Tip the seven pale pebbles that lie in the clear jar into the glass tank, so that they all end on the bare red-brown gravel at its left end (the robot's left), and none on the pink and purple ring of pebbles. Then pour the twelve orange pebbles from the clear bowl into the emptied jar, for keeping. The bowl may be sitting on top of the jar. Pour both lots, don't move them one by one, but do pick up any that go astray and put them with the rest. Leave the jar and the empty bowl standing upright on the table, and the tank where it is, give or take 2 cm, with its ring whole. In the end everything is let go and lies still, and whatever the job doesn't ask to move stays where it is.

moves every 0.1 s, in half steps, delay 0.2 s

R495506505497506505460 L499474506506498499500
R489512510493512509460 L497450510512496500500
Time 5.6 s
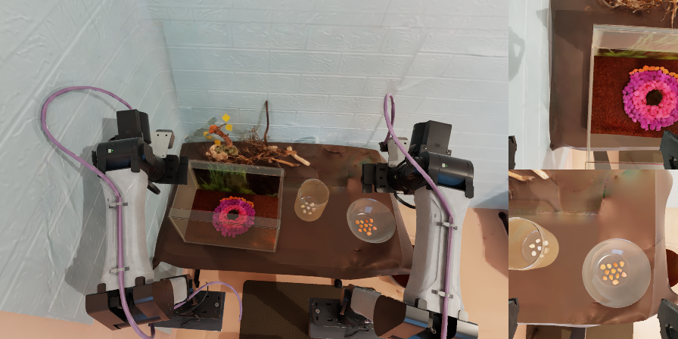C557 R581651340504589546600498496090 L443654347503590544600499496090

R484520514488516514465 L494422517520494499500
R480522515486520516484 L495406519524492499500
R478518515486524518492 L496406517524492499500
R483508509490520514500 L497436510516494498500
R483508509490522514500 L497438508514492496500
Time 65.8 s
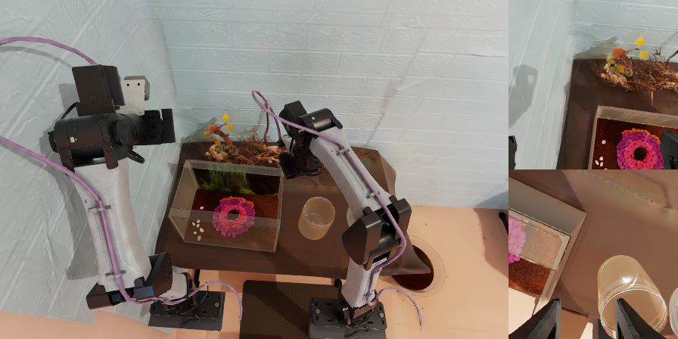C557 R530672356497599511596500527035 L441616355498569572600499505089

R585528500491554481500
R587536500489554479500
R587542500487554480500
R585546500485554478500
R585548498485554478500
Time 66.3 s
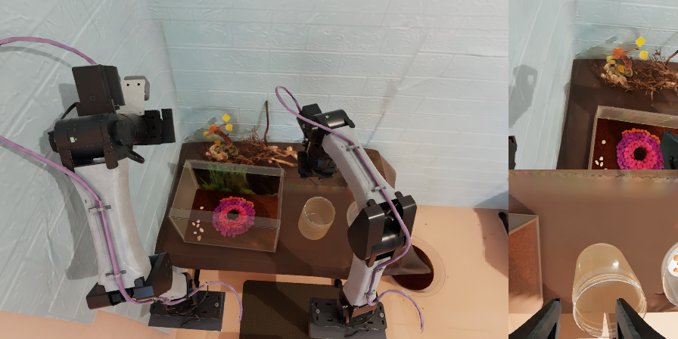C557 R545677357507600505600493494035 L441616355498569572600499505089

R584548496485554478500
R586548494485554478500
R586548494485554478500
R586552492485554478500
R585554490485554478500
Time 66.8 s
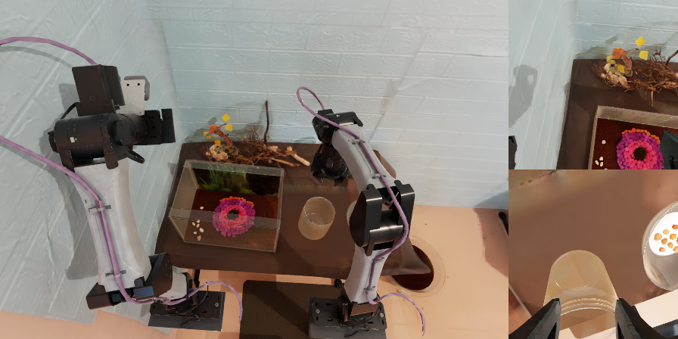C557 R559687358515599492591483461035 L441616355498569572600499505089

R579554487487548478500
R571550486487542480500
R559542486489534481500
R547530487492524485500
R538526486492518487500
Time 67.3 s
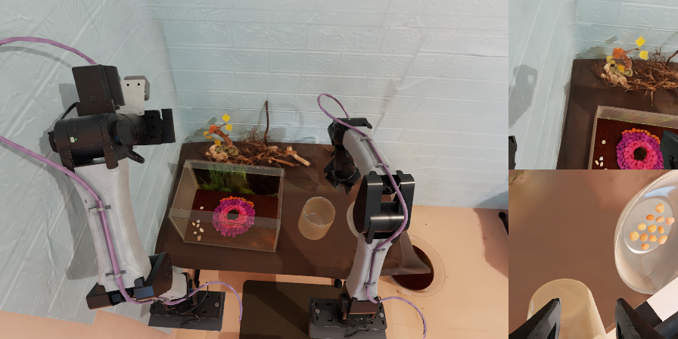C557 R573697357518596479573473437035 L441616355498569572600499505089

R534522485492512487500
R532524485492510489500
R530522486490508489500
R528520486490508489500
R528518486492506489500
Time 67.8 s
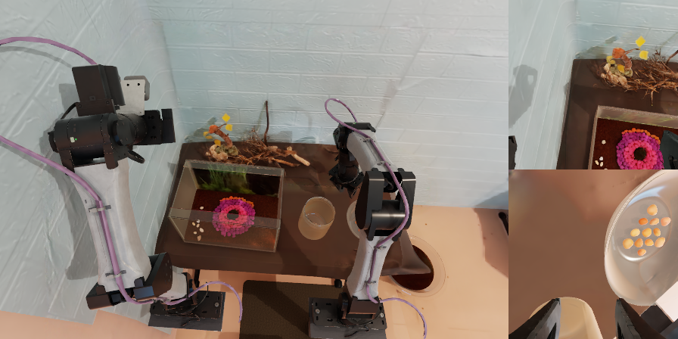C557 R577702357519595477564470429035 L441616355498569572600499505089

R528518484490506489500
R528516484490506489500
R524510486493504491500
R520506487493502491500
R518502485491500491500
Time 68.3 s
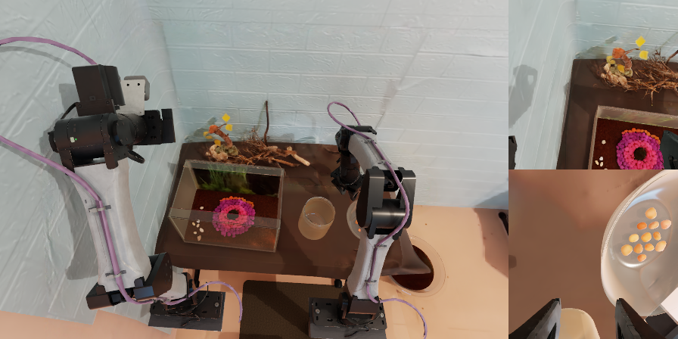C557 R579705356519595475561469427035 L441616355498569572600499505089

R516500488491500491500
R516500488491500491500
R516500488491500493500
R514498488493500493500
R510496488493500495500
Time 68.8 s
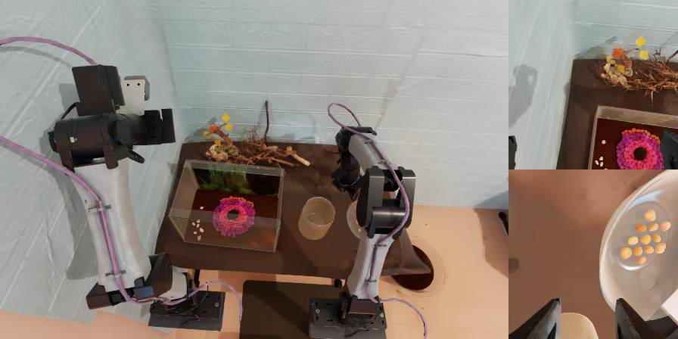C557 R580706356519595475560468427035 L441616355498569572600499505089

R507494491
R501496494
hold
hold
hold
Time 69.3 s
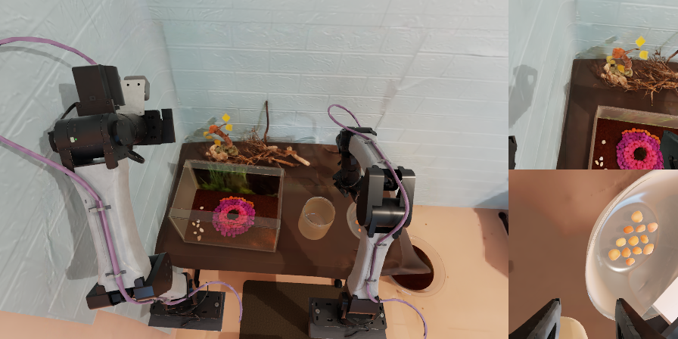C557 R581706354523593471559463428035 L441616355498569572600499505089

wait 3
R508514499
R516530498
R521546491
R520562487
R515558490
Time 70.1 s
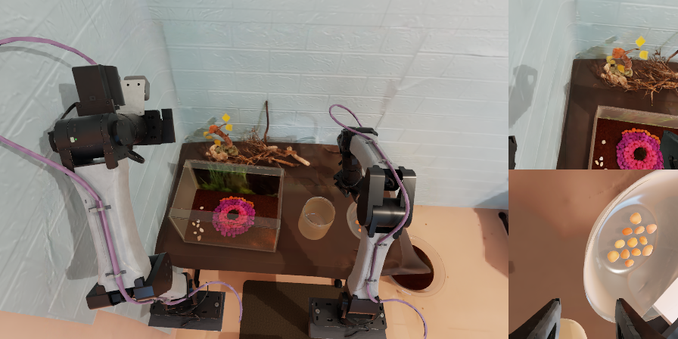C557 R583707354522593471558463427035 L441616355498569572600499505089

R512550498504496501500
R509534505506494501500
R505522505506496501500
R503514506504496499500
R503510504
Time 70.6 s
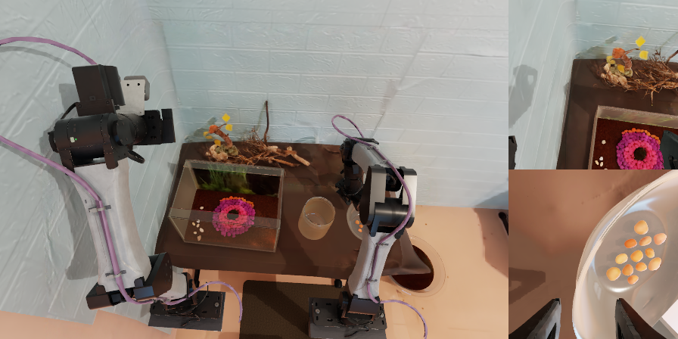C557 R585715351522593470557463427035 L441616355498569572600499505089

R502508502502496500495
R500508500502496500495
R500508498500496500494
R500504500500498500494
R500500502502498500494
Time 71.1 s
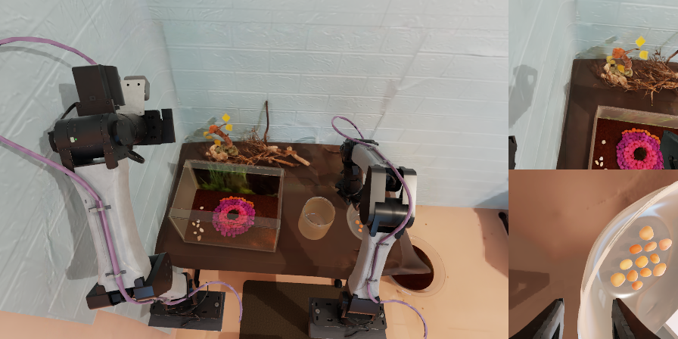C557 R585716352522593471558464427030 L441616355498569572600499505089

R500498502500498500494
R500498500500500500494
R500498500500500500494
R500498500500500500494
R500498500500500500494
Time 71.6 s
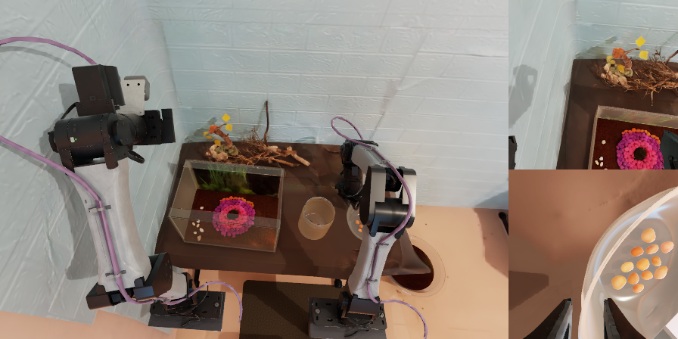C557 R586717352522593471559464428019 L441616355498569572600499505089

R500498500500500500494
R500498500500500500495
R500498500500500500495
R500498500500500500495
R500498500500500500495
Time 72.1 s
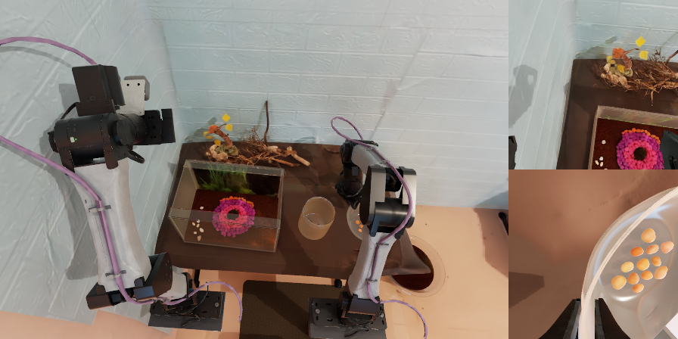C557 R586717352522593471559464428008 L441616355498569572600499505089

R500498500500500500495
R500498500500500500495
R500478500500500500507
R500456498
R500428498
R500404498
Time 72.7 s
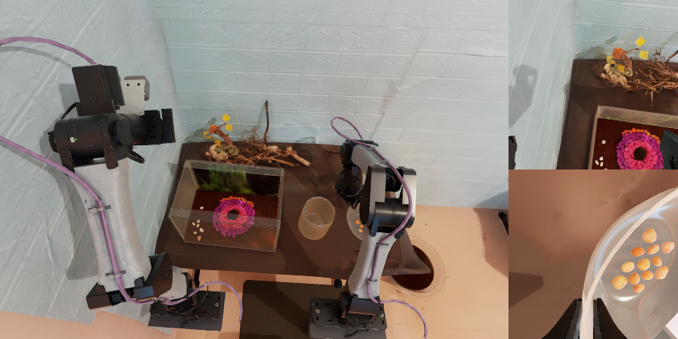C557 R586716352522593471559464428007 L441616355498569572600499505089

R499418496
R499440490
R498466484
R498478486
R499480492
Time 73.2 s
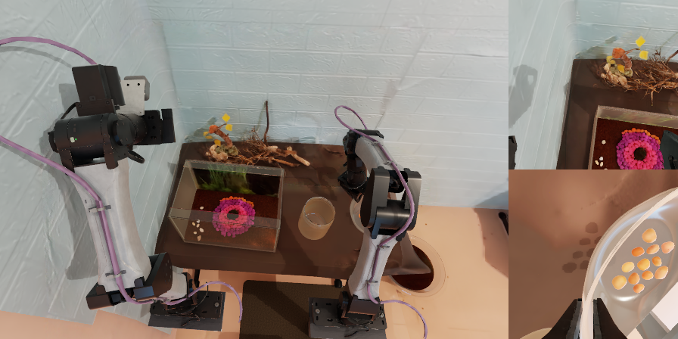C557 R586707353522593472559464428007 L441616355498569572600499505089

R499480494
R499482496
R500484498
R498488502
R498496502
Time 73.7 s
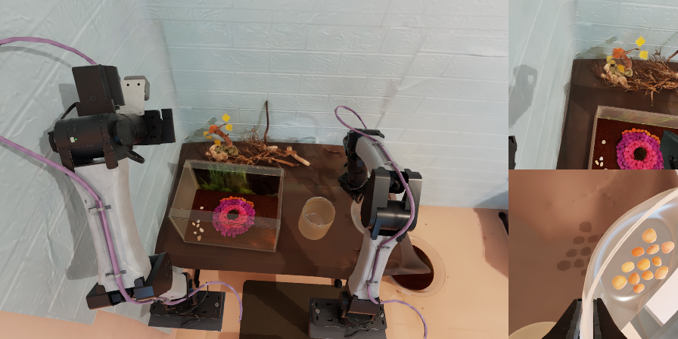C557 R585705352522593470559463428007 L441616355498569572600499505089

R500500502
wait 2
R489482508508500503500
R480462513517500506500
R465426521532502510500
R449400527542502514500
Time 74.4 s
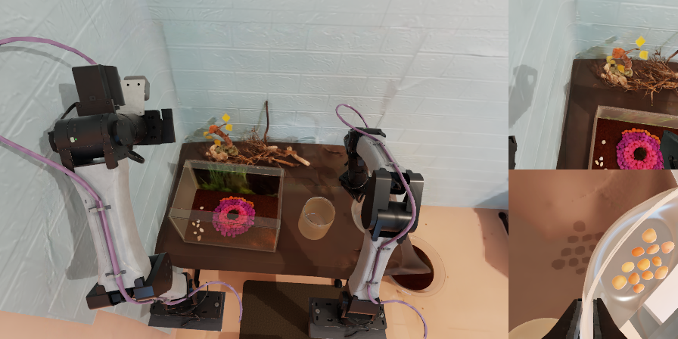C557 R585703352522593472559465427007 L441616355498569572600499505089

R438388531549502517500
R434390530549502519500
R433400526547502519500
R431408526548502521500
R427414527550502523500
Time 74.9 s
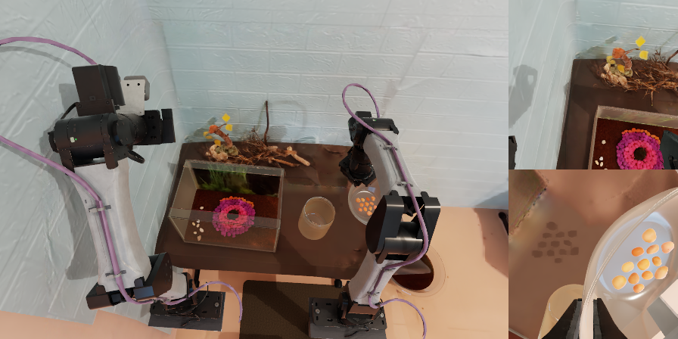C557 R577682356516599500561490421007 L441616355498569572600499505089

R423416529554504523500
R416426532556504524500
R410440533554502527500
R406460534553502531500
R404466538555502532500
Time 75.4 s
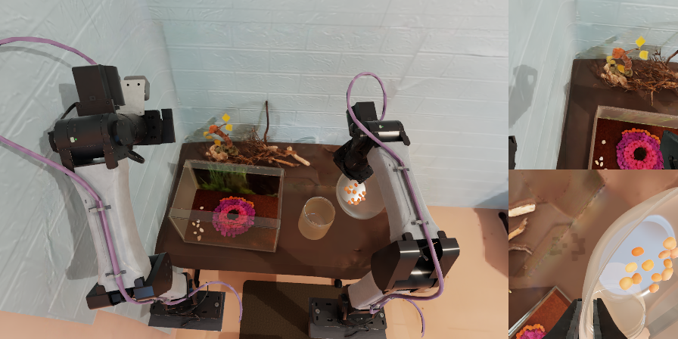C557 R564664355506596529561519423007 L441616355498569572600499505089

R403472540557502534500
R401468544562502536500
R408472546564504537500
R413474545564504537500
R445464536566504535500
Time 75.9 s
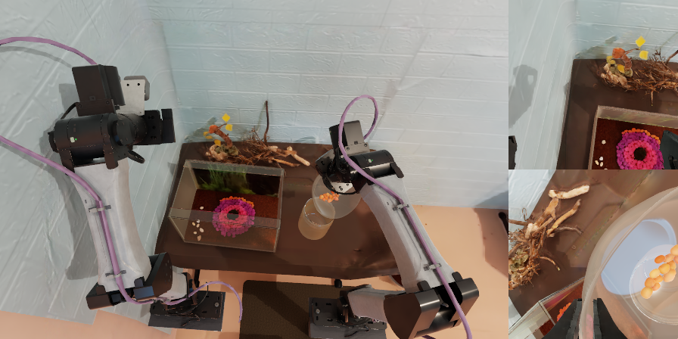C557 R548661352492585552557547433007 L441616355498569572600499505089

R469450527565504533500
R488438518567504531500
R495432511567504529500
R497438507565502527500
R498442502562500525500
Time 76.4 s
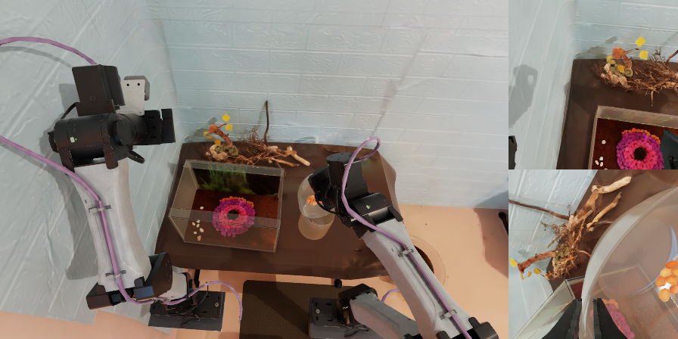C557 R542662348481566573548571449007 L441616355498569572600499505089

R498444500560500524500
R500442498560498524500
R499442496558498524500
R499442494558498524500
R496444503547496519500
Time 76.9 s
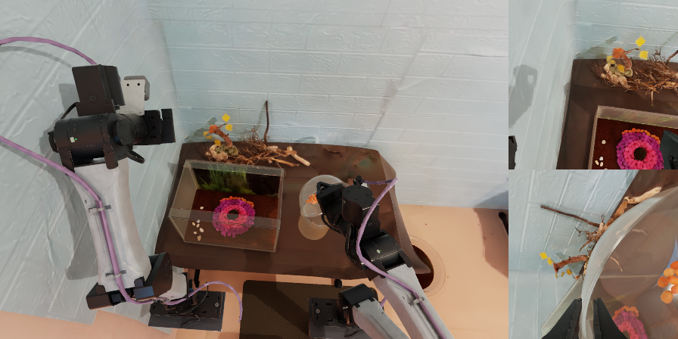C557 R544661342476542587540586469007 L441616355498569572600499505089

R496444503543496518500
R496444503543496518500
R493452497541496516500
R494454501537496515500
R494450501534496513500
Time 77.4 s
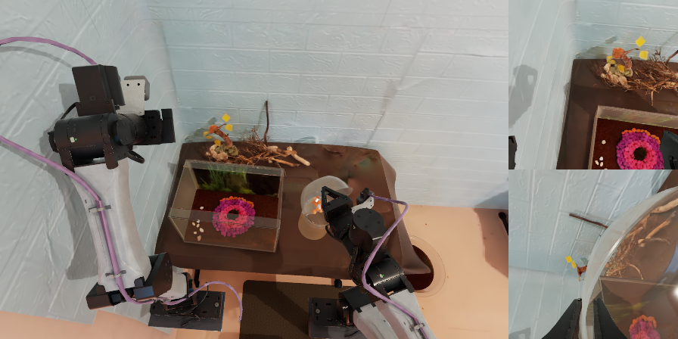C557 R546659338475524594533593485007 L441616355498569572600499505089

R494452499537496515500
R495454495537496515500
R497456494534496513500
R494452499530494512500
R492452503528494510500
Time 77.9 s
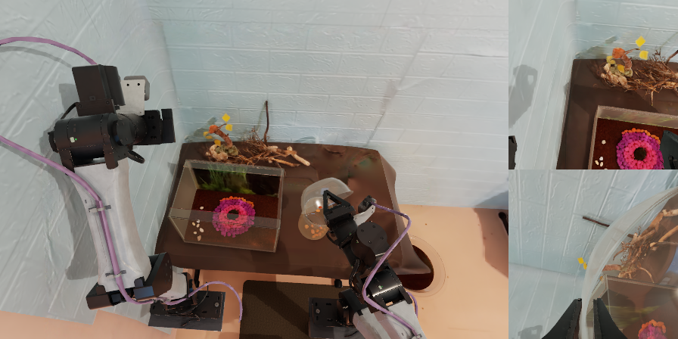C557 R547660336474514596530595494007 L441616355498569572600499505089

R491454505523494509500
R491458505522494509500
R491456505522496509500
R491456505521496507500
R493458505521496507500
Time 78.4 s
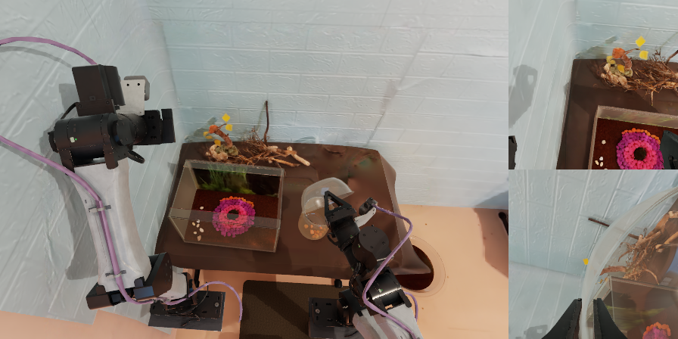C557 R548659335474511596528596497007 L441616355498569572600499505089

R495462505519496505500
R494466503515496506500
R496472503513498504500
R498478500508500503500
R500484500506502501500
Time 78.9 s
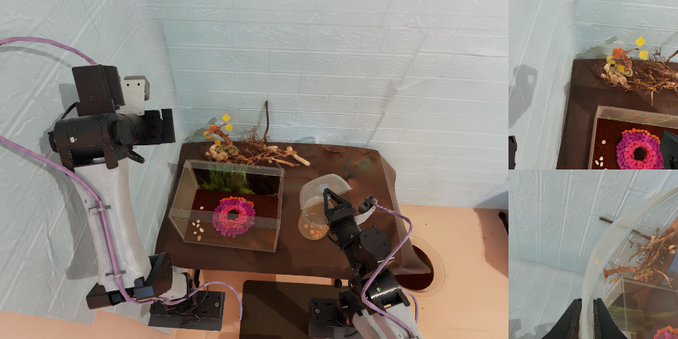C557 R547656336472505596526597503007 L441616355498569572600499505089

R502492500
R502498502
R502500500
hold
hold
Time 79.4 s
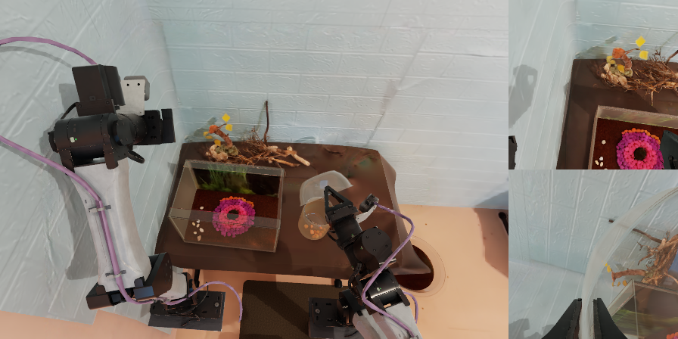C557 R547653336472501596525597507007 L441616355498569572600499505089

hold
R497500510492500497500
R493498519483500492500
R496488531469500484500
R505476534465502479500
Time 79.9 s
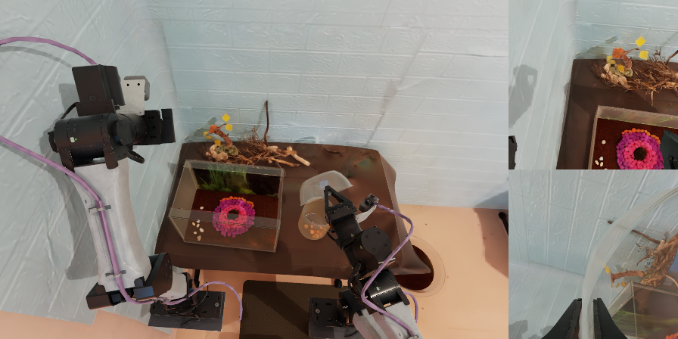C557 R546654337472503596525597504007 L441616355498569572600499505089

R520478529460504471500
R532496524455504468500
R539522517448502465500
R540540510447500465500
R543552502443498466500
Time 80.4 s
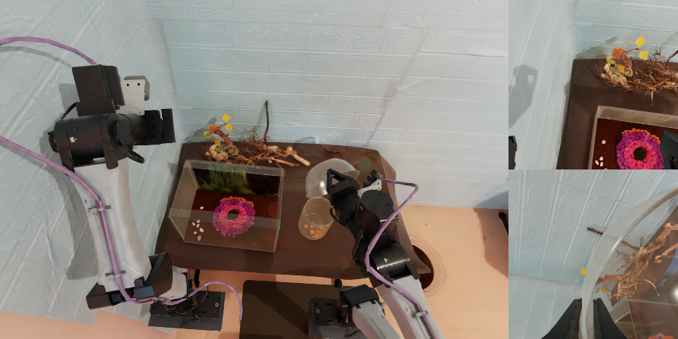C557 R549647345479525594537591484007 L441616355498569572600499505089

R544556498443496466500
R548558493443496468500
R549560491443494470500
R551562487443494472500
R550564485444494474500
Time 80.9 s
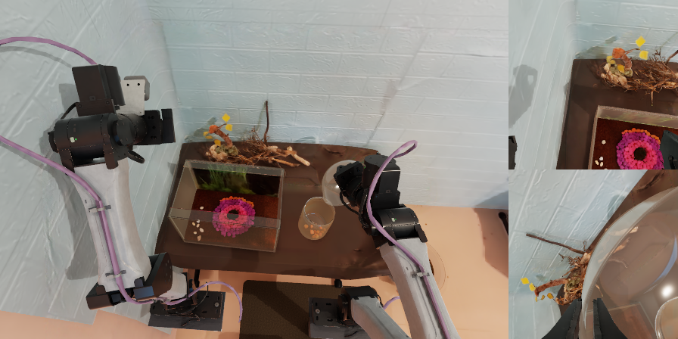C557 R558654351490558581553572455007 L441616355498569572600499505089

R546570483442494476500
R546574481440494476500
R547574479440494478500
R549574477440496478500
R549576473440496478500
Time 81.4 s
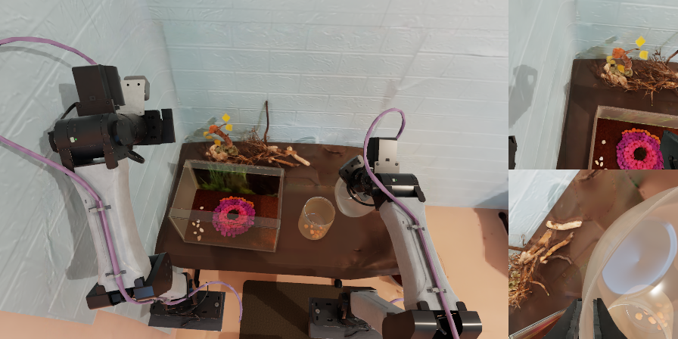C557 R567666353499582558563546437007 L441616355498569572600499505089

R547578473440498478500
R544578471438498479500
R546578469438498479500
R546578467436500479500
R545578463436500479500
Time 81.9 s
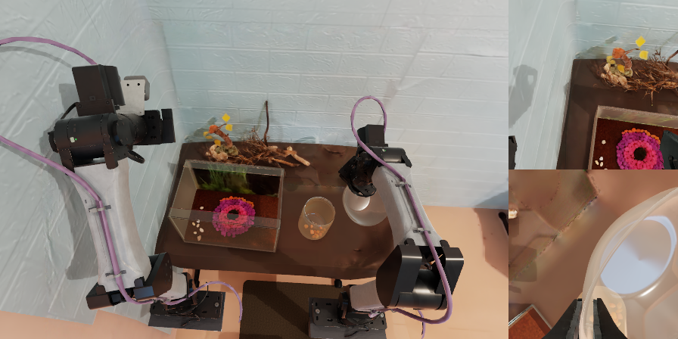C557 R574681355509595529569515429007 L441616355498569572600499505089

R543580460435500481500
R540580456435500481500
R532552455447500485500
R529548451454500486500
R525544452458500488500
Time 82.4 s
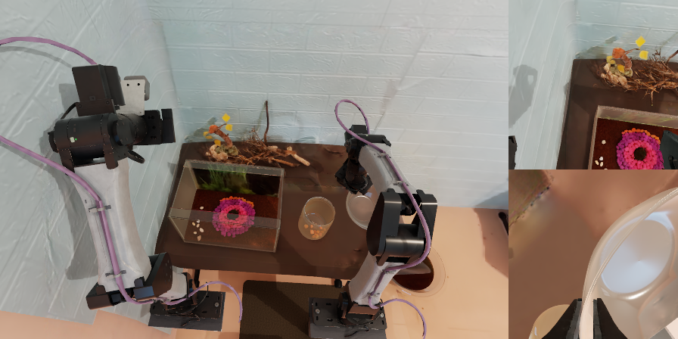C557 R580699357519598499570486430007 L441616355498569572600499505089

R524548454458502490500
R520540455462502491500
R516530455469502492500
R514520460477502493500
R513520462479502495500
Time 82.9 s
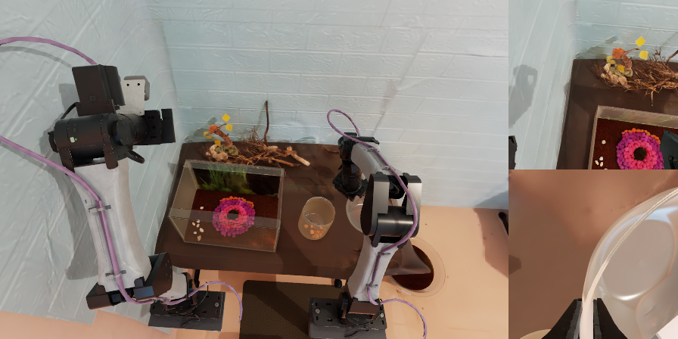C557 R582709355523596484569472433007 L441616355498569572600499505089

R512524460479502497500
R510524454477502497500
R509524450475502497500
R509524452475502497500
R509526452475502497500
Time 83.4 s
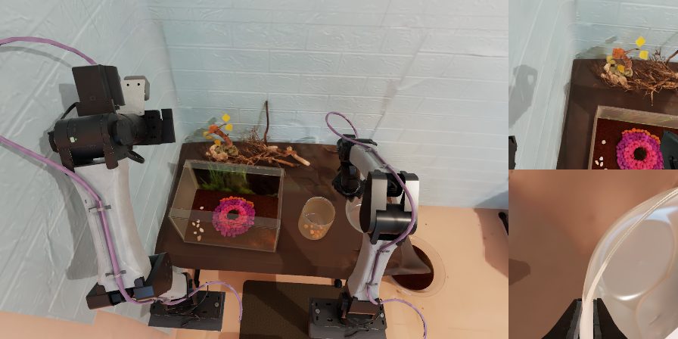C557 R583712356525596485569472433007 L441616355498569572600499505089

R511526450477502497500
R511518450477502497500
R509514450477502497500
R507510450478502499500
R507510450478502499500
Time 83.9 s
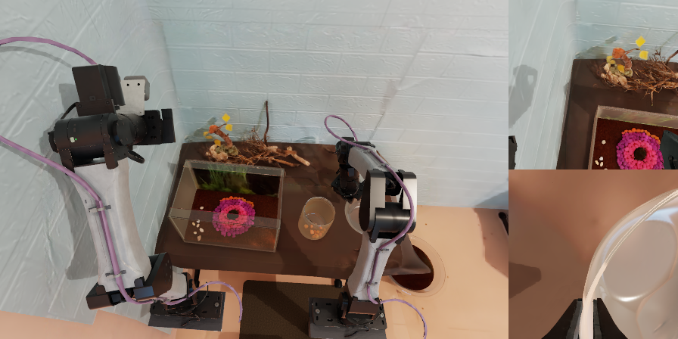C557 R583715357525596485569471433007 L441616355498569572600499505089

R509510450475502497500
R509510450475502497500
R507508452478502499500
R504504457480502501500
R503500465484502500500
R501498476488502502500
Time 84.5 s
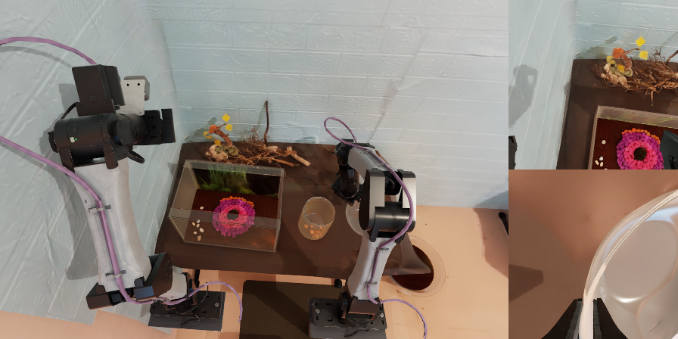C557 R584717354526595481568468435007 L441616355498569572600499505089

R499498480490502501500
R498496488
R499496494
hold
R499498504
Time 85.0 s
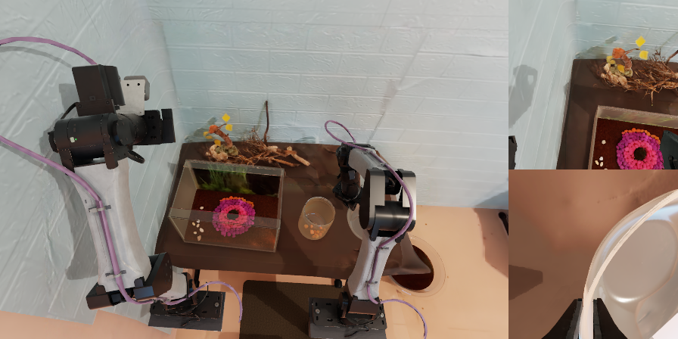C557 R584717350526593474568464436007 L441616355498569572600499505089

R499498504
R499498506
R499498506
R499498506
R499498506
R499498506
R499498504
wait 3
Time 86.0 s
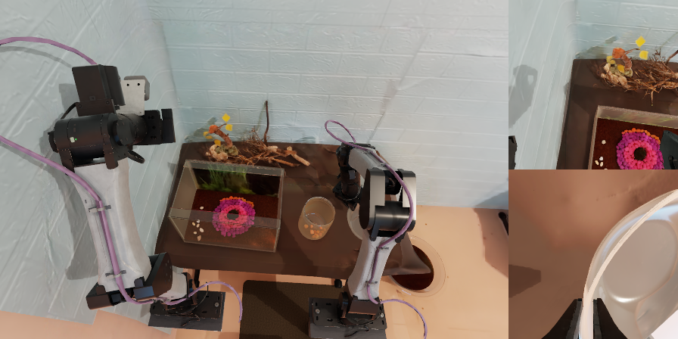C557 R584716350525593474568464436007 L441616355498569572600499505089

R500500502502500500529
R500500502502500500529
R500500502502500500516
hold
hold
hold
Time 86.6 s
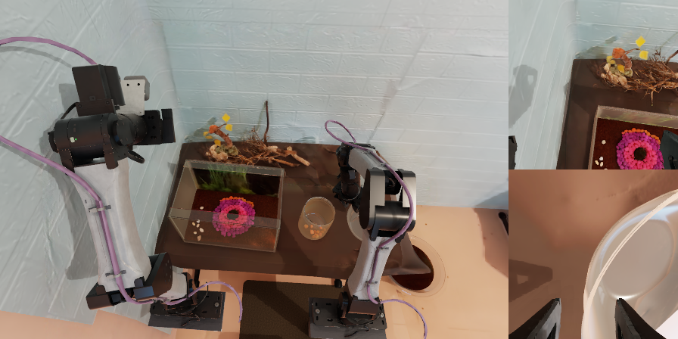C557 R584716350525593474568464436035 L441616355498569572600499505089

R495478507
R488456512
R484424516
R482404513
R486396500504500501500
R492392487506500501500
R495420480
R496448484
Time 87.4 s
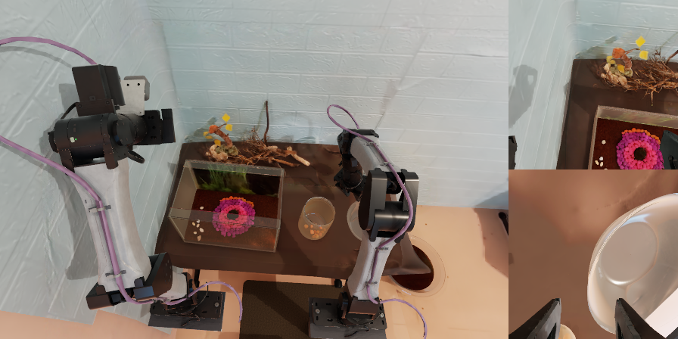C557 R583704355526594478567466434035 L441616355498569572600499505089

R494476487
R495488491
R495490495
R495490495
R495490497
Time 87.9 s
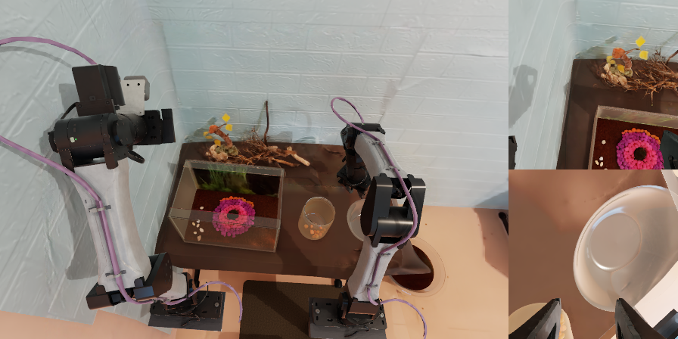C557 R583697353526594479567467434035 L441616355498569572600499505089

R498490498
R498492500
R498494500
hold
hold
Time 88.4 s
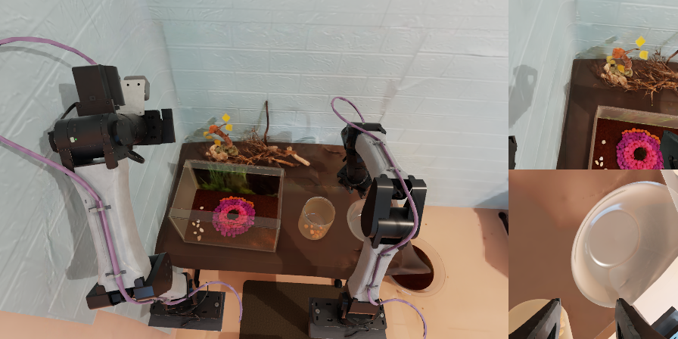C557 R583696353525594479567467433035 L441616355498569572600499505089

hold
hold
hold
hold
hold
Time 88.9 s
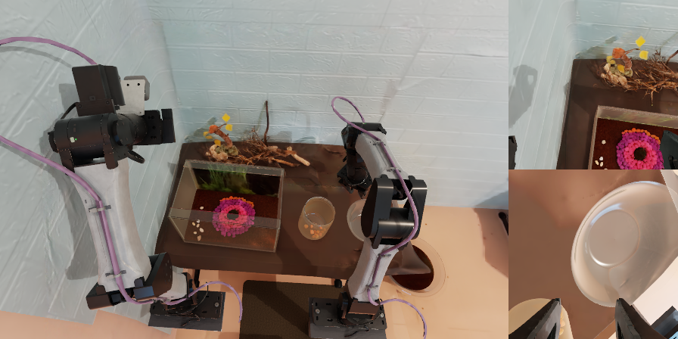C557 R583696353525594479567467433035 L441616355498569572600499505089

hold
hold
hold
hold
hold
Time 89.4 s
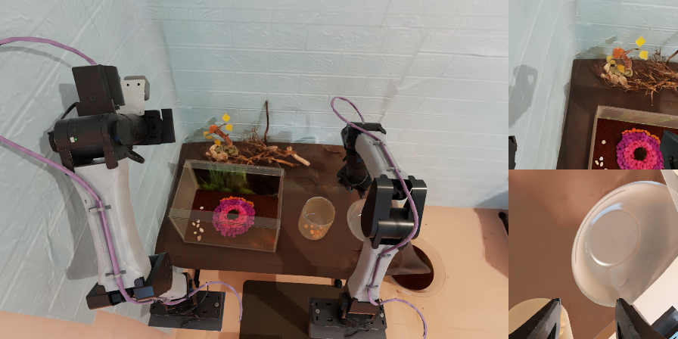C557 R582695353525594479567467434035 L441616355498569572600499505089

hold
hold
hold
hold
hold
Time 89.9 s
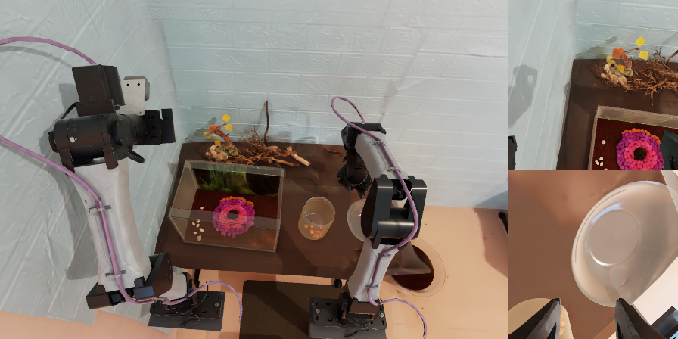C557 R582695353525594479567467434035 L441616355498569572600499505089

done
